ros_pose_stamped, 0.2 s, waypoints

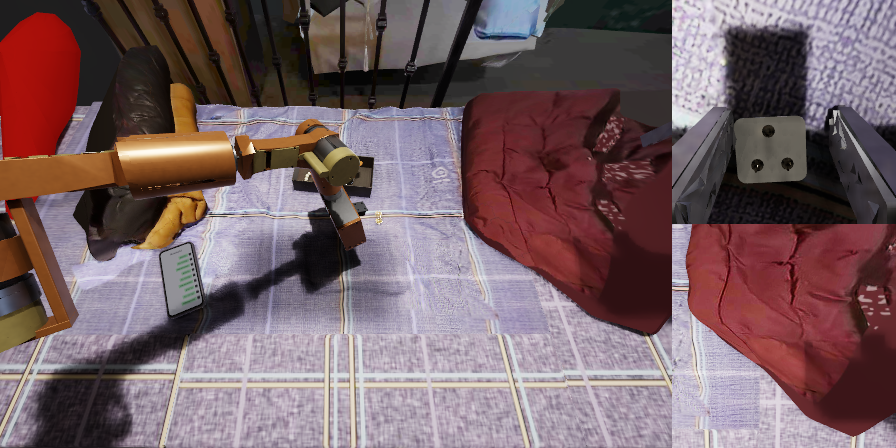R 428 -460 327, 28 0 -96, 2 -100 1, 84. L 429 -25 28, -8 -22 -97, -92 -36 15, 31. Camera 170 2 586, 45 0 -89, 0 -100 0
right_pose: {position: {x: 0.4282, y: -0.4598, z: 0.3268}, orientation: {x: 0.990, y: 0.013, z: 0.140, w: 0.003}}
right_gripper: {position: 0.0838}
left_pose: {position: {x: 0.4286, y: -0.0253, z: 0.0285}, orientation: {x: 0.825, y: -0.554, z: 0.028, w: 0.112}}
left_gripper: {position: 0.0311}

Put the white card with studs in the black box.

right_pose: {position: {x: 0.4292, y: -0.4619, z: 0.3278}, orientation: {x: 0.990, y: 0.013, z: 0.140, w: 0.003}}
left_gripper: {position: 0.0261}
